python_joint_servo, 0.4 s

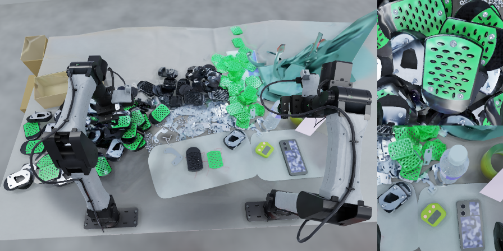R joints -13 76 98 -83 -7 -11, 276 -350 309, 49 1 -87, 0 -100 -1, 98. L joints -1 112 113 -89 4 76, 371 292 183, 3 -6 -100, -98 -22 -2, 98. Camera -103 11 924, 47 -1 -88, -4 -100 -1
right.servo_j([-0.224, 1.328, 1.709, -1.448, -0.118, -0.183])
right.gripper.move(0.098)
left.servo_j([-0.018, 1.959, 1.964, -1.546, 0.063, 1.335])
left.gripper.move(0.098)

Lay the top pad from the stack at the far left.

left.servo_j([-0.038, 2.008, 1.969, -1.576, 0.031, 1.420])
